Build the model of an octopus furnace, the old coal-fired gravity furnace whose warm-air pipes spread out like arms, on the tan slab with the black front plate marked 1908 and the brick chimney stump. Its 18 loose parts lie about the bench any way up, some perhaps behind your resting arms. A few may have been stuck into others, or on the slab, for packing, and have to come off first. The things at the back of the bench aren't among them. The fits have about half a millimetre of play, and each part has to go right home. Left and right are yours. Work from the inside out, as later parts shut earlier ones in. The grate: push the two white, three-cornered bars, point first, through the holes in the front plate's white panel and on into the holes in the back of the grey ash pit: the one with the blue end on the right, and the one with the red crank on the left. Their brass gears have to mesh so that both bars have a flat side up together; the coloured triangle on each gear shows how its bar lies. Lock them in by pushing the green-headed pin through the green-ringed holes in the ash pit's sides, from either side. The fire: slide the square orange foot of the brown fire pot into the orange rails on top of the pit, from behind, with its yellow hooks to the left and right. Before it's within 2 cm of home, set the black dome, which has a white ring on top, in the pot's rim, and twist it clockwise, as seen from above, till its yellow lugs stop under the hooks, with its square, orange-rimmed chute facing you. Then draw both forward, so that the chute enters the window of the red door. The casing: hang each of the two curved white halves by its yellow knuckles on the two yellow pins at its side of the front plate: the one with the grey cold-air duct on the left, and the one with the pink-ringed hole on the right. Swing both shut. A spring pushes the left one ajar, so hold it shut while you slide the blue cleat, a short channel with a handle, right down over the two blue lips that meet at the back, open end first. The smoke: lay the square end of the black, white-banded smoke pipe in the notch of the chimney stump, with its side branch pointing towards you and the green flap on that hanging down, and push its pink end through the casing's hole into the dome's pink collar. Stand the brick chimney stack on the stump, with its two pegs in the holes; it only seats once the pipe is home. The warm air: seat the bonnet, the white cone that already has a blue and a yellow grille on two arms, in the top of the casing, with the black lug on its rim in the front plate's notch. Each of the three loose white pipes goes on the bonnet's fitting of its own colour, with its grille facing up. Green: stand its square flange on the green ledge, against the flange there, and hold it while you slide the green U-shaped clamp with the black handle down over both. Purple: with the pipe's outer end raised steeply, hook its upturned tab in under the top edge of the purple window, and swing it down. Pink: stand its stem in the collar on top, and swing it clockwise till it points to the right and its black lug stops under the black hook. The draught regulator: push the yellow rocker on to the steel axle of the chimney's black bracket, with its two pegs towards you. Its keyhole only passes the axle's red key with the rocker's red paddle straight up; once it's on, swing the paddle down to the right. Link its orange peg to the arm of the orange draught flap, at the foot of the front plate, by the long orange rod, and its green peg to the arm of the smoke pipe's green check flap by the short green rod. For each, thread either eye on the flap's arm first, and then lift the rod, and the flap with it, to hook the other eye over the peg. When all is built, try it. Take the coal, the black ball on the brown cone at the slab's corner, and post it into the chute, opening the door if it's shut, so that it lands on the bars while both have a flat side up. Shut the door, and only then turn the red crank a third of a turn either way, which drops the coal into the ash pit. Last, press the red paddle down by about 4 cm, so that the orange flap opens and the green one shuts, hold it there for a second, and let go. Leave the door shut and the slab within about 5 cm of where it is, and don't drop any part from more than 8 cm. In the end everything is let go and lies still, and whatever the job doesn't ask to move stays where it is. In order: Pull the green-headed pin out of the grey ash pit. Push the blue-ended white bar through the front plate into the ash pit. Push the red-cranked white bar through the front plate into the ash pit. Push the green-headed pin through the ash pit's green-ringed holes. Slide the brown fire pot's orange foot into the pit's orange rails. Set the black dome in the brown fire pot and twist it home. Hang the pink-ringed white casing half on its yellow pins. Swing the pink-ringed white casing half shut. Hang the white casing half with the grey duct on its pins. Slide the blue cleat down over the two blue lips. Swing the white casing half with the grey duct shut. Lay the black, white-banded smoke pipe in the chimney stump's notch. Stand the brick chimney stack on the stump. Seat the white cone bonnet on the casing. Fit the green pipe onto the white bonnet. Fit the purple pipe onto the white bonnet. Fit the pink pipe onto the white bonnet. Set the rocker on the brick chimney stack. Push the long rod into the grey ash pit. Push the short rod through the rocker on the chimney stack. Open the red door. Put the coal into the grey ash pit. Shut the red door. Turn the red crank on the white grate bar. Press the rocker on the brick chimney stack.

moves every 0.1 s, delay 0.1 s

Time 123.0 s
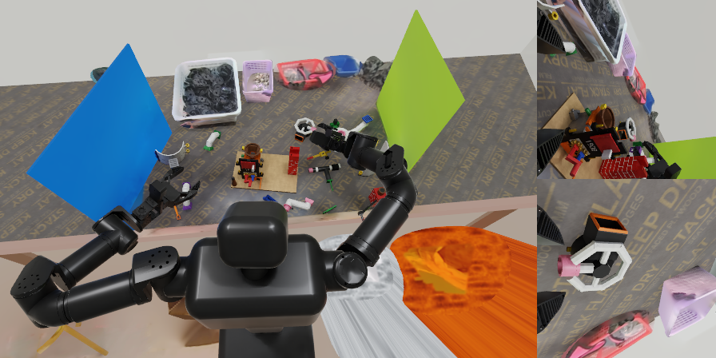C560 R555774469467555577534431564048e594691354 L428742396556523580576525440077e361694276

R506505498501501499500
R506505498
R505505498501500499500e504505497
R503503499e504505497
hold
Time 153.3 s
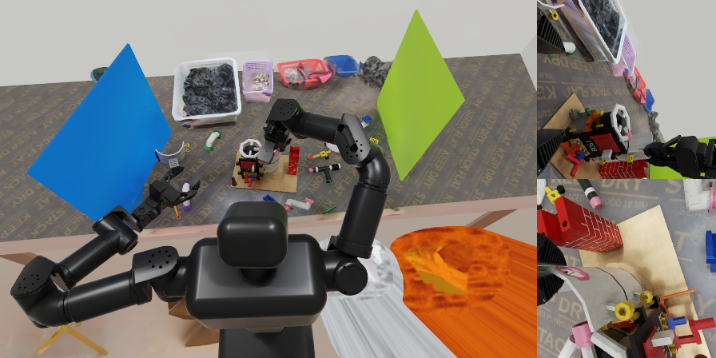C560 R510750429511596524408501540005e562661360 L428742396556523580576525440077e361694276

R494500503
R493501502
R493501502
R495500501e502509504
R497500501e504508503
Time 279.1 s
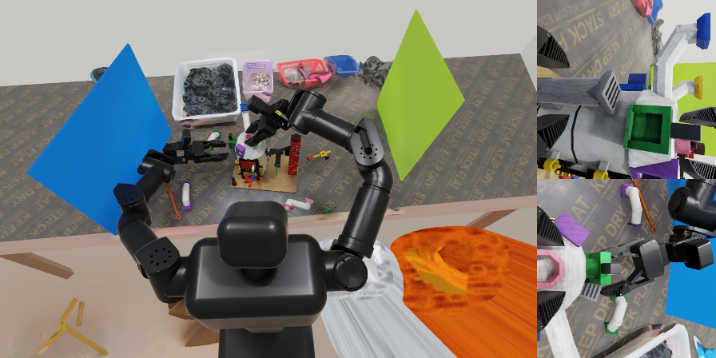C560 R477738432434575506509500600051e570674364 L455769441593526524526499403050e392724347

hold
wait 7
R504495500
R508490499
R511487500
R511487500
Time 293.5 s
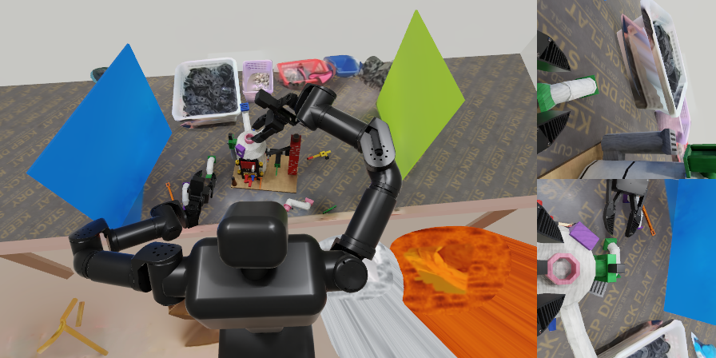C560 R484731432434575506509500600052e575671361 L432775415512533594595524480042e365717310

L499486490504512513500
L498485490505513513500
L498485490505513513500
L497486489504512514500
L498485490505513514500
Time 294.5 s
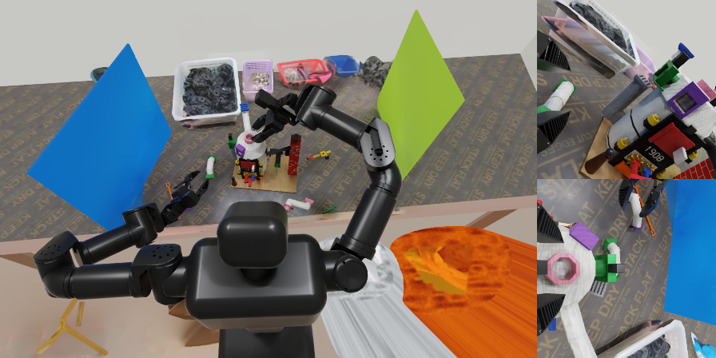C560 R484731432434575506509500600052e575671361 L431762404540529587557567452042e359701294

L498488495505513513500
L497491498506513513500
L494496504506512514500
L494500507505512514500
L495503511505512513500
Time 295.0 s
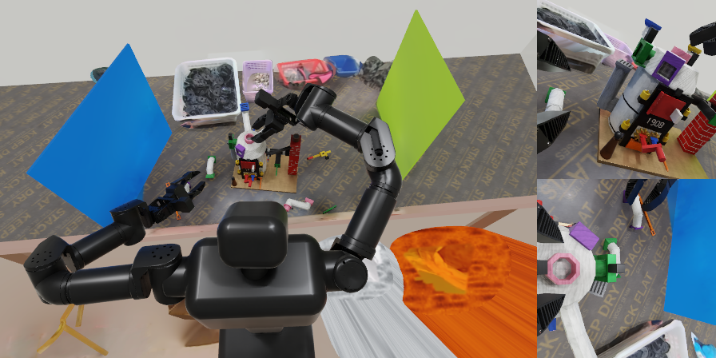C560 R484731432434575506509500600052e575671361 L431759402554533577523583449042e359698291

L496506514505512513500
L495508516506512514500
L495508517506512513500
L495508517505512513500
L494508517505512513500
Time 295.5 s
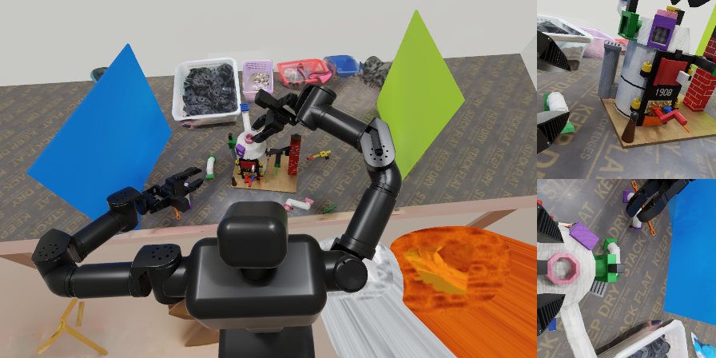C560 R484731432434575506509500600052e575671361 L430764408562540568493589454042e360702298

L495508518506513513500
L495508518505513514500
L495507518505512514500
L495506518506512513500
L495508517506512513500
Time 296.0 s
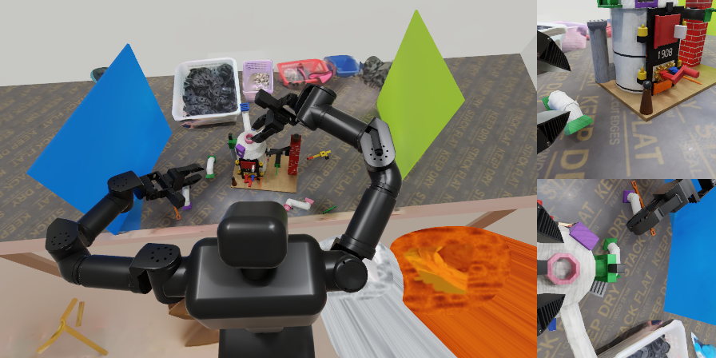C560 R484731432434575506509500600052e575671361 L428770414566550556461587468042e362707309

L495508518506512513500
L496506517505511511500e510511524
L497503515504509509500e509510521
L497504512503507508500
L498502507502504504500
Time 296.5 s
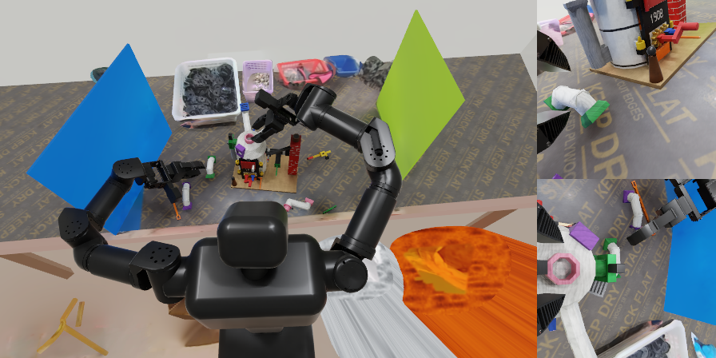C560 R484731432434575506509500600052e575671361 L427775421565559547439578486042e366711320

L499499507502503503500
L498501507502504505500
L500501509503505505500
L499501509503505505500
L499502507502505505500
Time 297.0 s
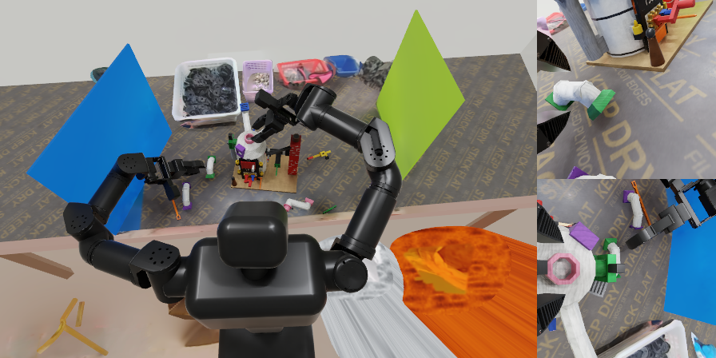C560 R484731432434575506509500600052e575671361 L426777424564563544432573494042e369712325

L500500505501503503500
L501498503
L501498502
L500499501
hold
L506505506499500499500
L511510510
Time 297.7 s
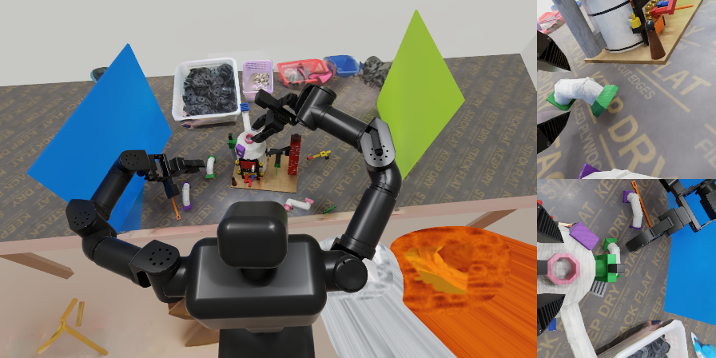C560 R484731432434575506509500600052e575671361 L426777425563565543429570497042e371712328

L513511510498500499500
L507507508
L506506506
L505505505
L505506504
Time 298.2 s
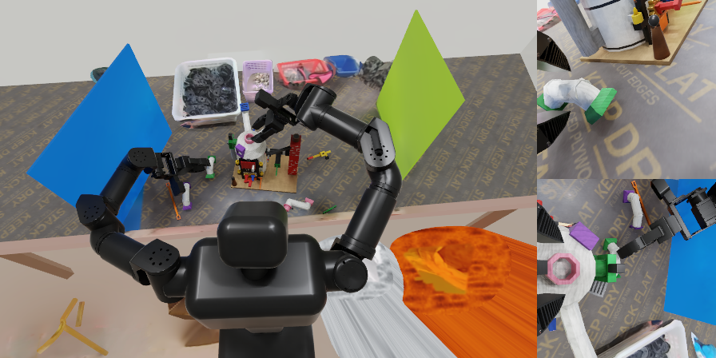C560 R484731432434575506509500600052e575671361 L431781429564565541430571496042e374714333

L503506503
L504505503
L504505503
L505506503
L503504502
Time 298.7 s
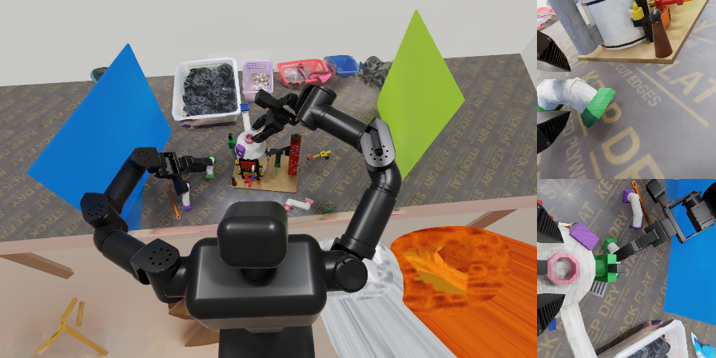C560 R484731432434575506509500600052e575671361 L433784431563565542430571496042e376716335

L501502500
hold
hold
hold
L500500500500500500460
L500500500500500500460
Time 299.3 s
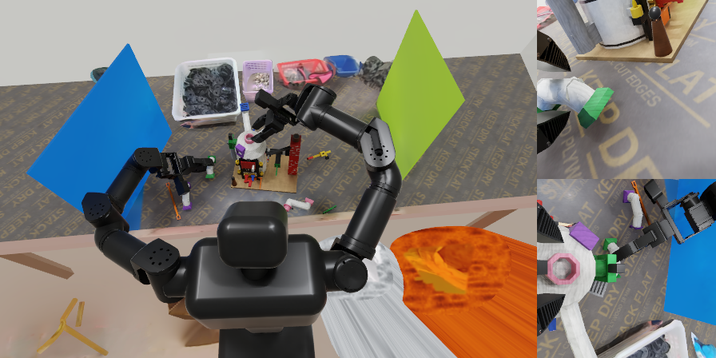C560 R484731432434575506509500600052e575671361 L434784431564565541430571496037e377716335

L500500500500500500467
L500500500500500500475
L500500500500500500475
L500500500500500500475
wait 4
R493499501500500505500 L498485500502500502490
R485499501501500510500 L497470501505501504490
R486500501500500509500 L498466503506502503490
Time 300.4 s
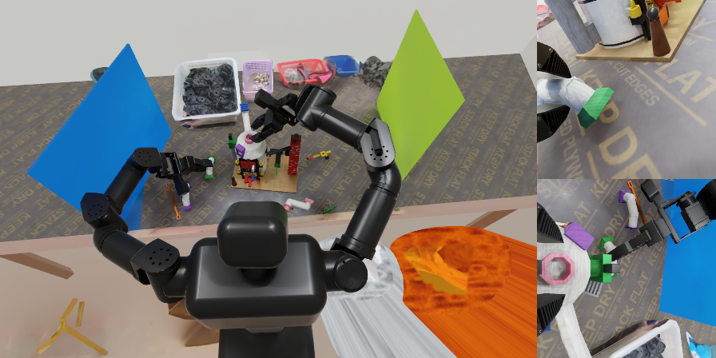C560 R481730432431572507509499600052e575672361 L433782430562566542428569497026e375715334

R484500500500500510500 L496477503509503507490
R479497502501501514500 L492488501512504511490
R478499501500500515500 L491490500514505512490
R478500500500500514500 L493491500514505512490
R487500502500501508479 L493492500514505513490
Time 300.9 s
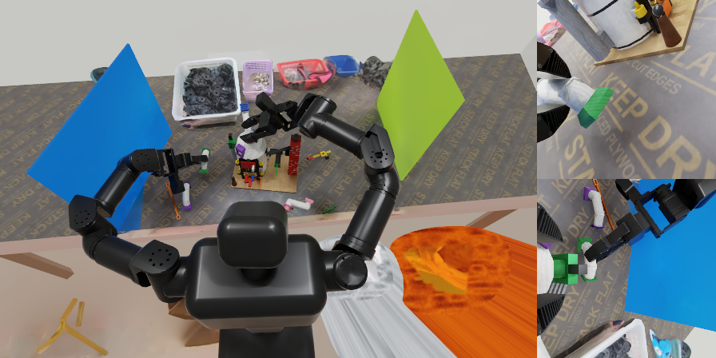C560 R471729433417555508509499600052e577681363 L429773432554566552418555514026e370711328

R497501500499500503479 L493491500513505513490
R500499501500500501484 L493491499513505512490
R500500501500500500494 L493491500514504512490
R501500501 L493493499514504513490
L493494498513505513490
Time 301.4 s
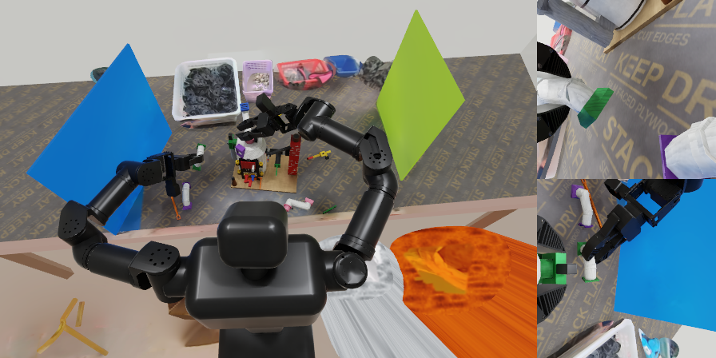C560 R469729433414551509510500600032e577684363 L424769433543562565410529532026e366709320

L492494498513505512490
L492494499513505512490
L493495498513505513490
L493494499513504513490
L492494499513504513490
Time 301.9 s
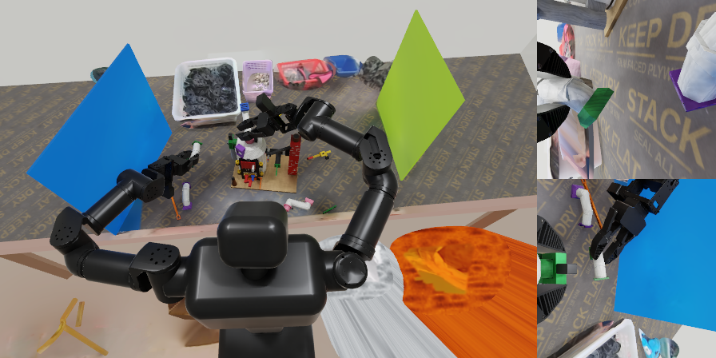C560 R469729433414551508510500600032e577684363 L419766434535553577410497543026e363707314

L492494499513504512490
L491495498513504512490
L491495498513504513490
L491495499513504513490
L491495499513505512490
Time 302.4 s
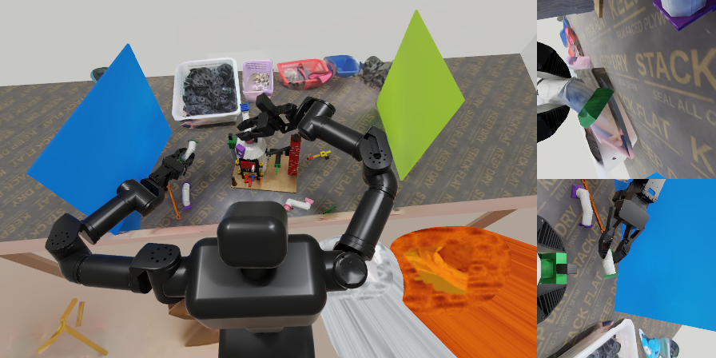C560 R469729433414551508510500600032e577684363 L414762434531539587418465545026e362707308

L491496499512504512490
L488496500512503513490
L492494500513504513490
L492495500513504513490
L497496500513504513490
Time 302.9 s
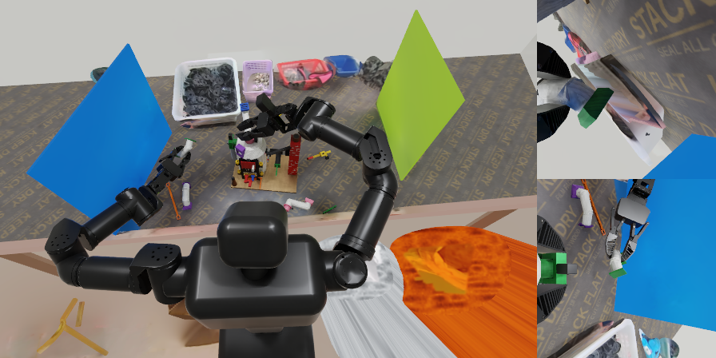C560 R469729433414551508510500600032e577684363 L411758434531524592433437539026e361707306

L500495501513503513490
L506495502513504512490
L510494502513504512490
L511495502513504512490
L513495502513504512490
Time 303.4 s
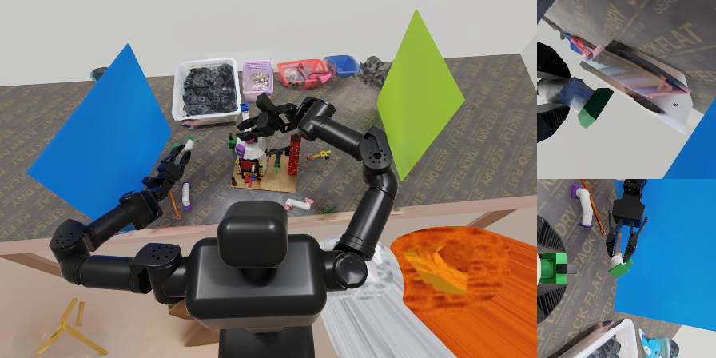C560 R469729433414551508510500600032e577684363 L414754435535506593455413522026e362709308

L513495502513504513490
L513494502514504513490
L513494502514504512490
L513493503513504512490
L514489504515505516490e511454549
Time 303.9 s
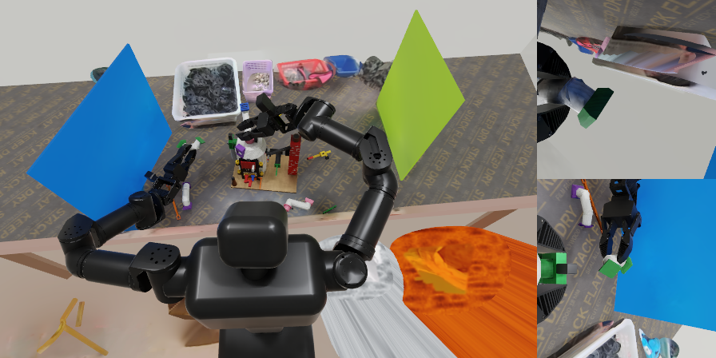C560 R469729433414551508510500600032e577684363 L420753435541493591472404506026e364709314

L513487504518506519490e517452552
L510486503519506521490e521454551
L508486503519505521490e524461545
L509491503515504517490
L513494502513504514490
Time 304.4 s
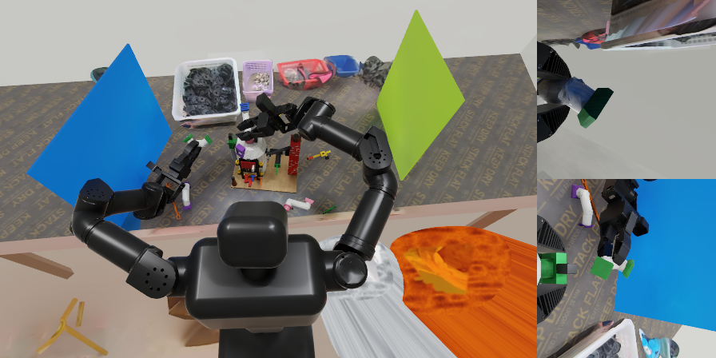C560 R469729433414551508510500600032e577684363 L427748436552480583497402479026e373694334

L513494502513504514490e522487528
L514493502514505514490e524488527
L514493502514505514490
L513494502514504514490
L513494502514504514490e522495520
